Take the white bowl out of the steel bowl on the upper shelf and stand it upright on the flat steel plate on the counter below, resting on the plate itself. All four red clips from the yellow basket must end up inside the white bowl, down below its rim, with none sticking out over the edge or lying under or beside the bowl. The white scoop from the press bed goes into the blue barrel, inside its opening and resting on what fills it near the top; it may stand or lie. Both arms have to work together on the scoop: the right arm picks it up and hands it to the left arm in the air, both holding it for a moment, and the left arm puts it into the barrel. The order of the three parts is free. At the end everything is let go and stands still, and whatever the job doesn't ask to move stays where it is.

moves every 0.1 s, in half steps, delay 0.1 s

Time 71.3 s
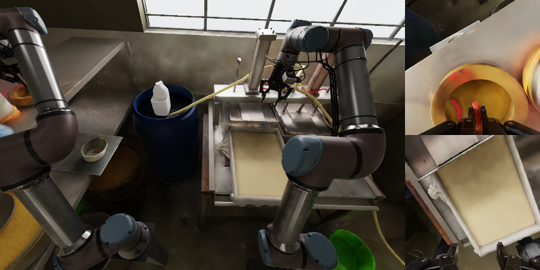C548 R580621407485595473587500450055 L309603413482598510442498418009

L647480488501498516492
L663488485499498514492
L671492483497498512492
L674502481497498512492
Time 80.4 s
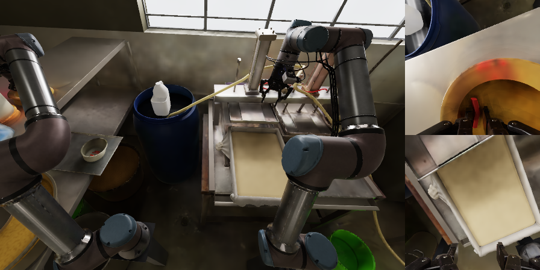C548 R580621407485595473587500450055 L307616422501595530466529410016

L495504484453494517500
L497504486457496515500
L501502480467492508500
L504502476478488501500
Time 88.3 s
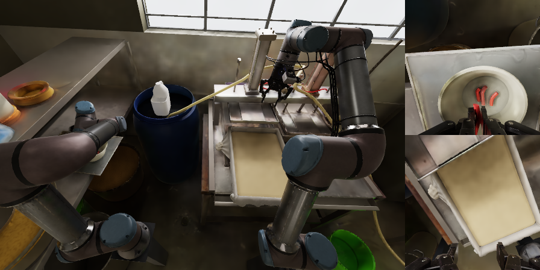C548 R580621407485595473587500450055 L335703413467594509480503402010

L456610505
L466592504
L476564500500500500516
L486540499500500500516
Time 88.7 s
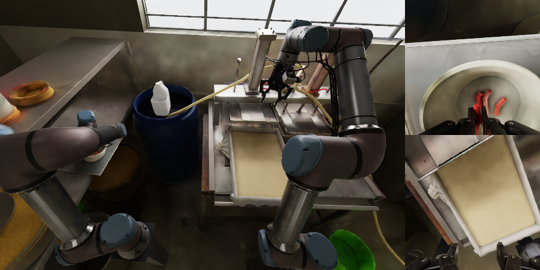C548 R580621407485595473587500450055 L329717414467594509480503402010

L492524497500500500516
L496512498500500500516
L496506498500500500515
L498504496
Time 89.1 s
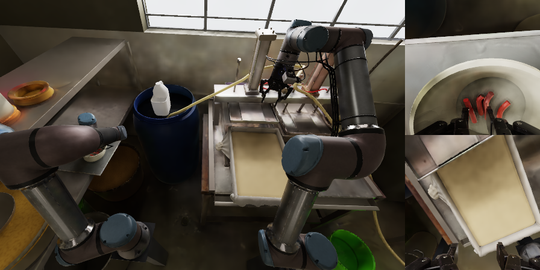C548 R580621407485595473587500450055 L328721414467594509480503402026

L498502496
hold
hold
hold
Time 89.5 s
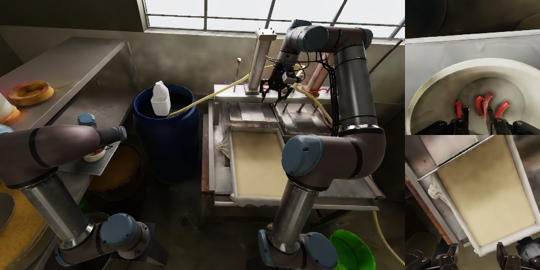C548 R580621407485595473587500450055 L328722414467594509480503402026

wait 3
L508476501
L516456497
L530414494
L543378491
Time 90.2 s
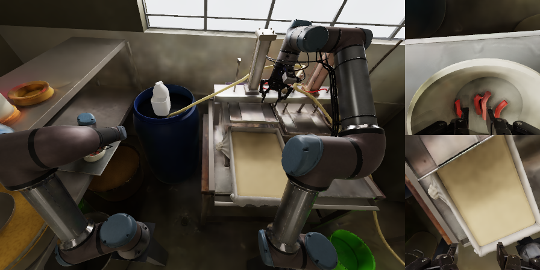C548 R580621407485595473587500450055 L329720413467594509480502402026

L551354489
L555342488
L549358487
L543378489
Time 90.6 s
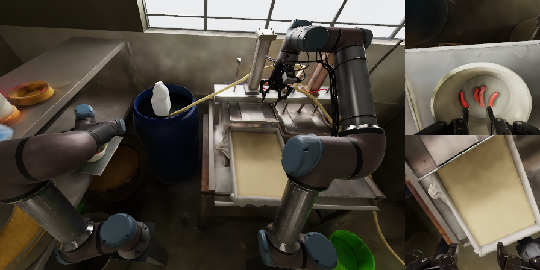C548 R580621407485595473587500450055 L334704412467594509480503402026

L531416492
L520446495
L510470499
L506484500
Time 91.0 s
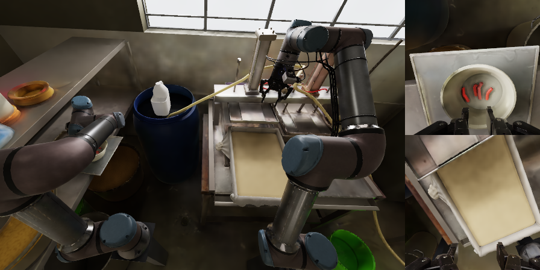C548 R580621407485595473587500450055 L338692411467594509480503402026

L502492502
L502496502
hold
hold
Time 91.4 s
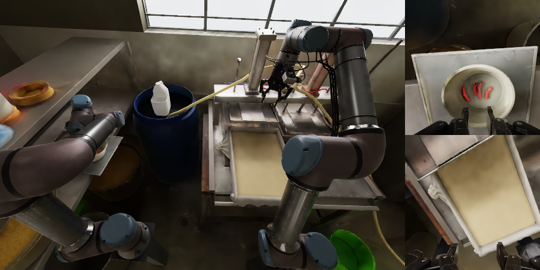C548 R580621407485595473587500450055 L339691411467594509480503402026

hold
hold
hold
hold
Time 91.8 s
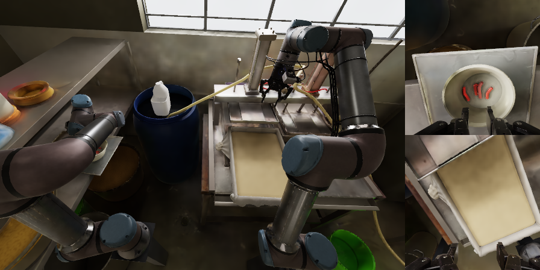C548 R580621407485595473587500450055 L339691411467594509480503402026

hold
hold
hold
hold
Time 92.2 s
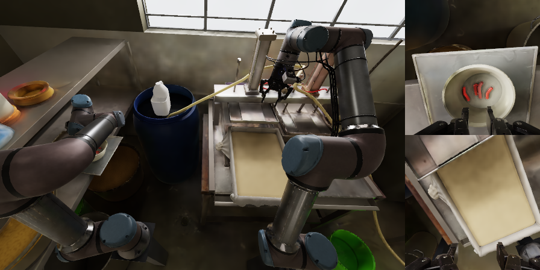C548 R580621407485595473587500450055 L339691411467594509480503402026

hold
hold
hold
hold
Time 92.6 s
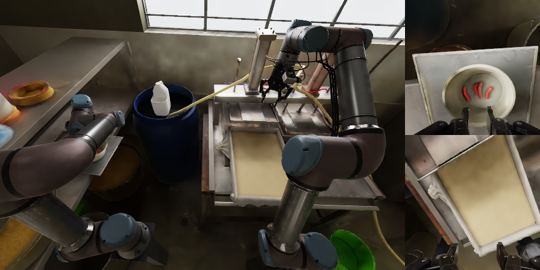C548 R580621407485595473587500450055 L339691411467594509480503402026

done
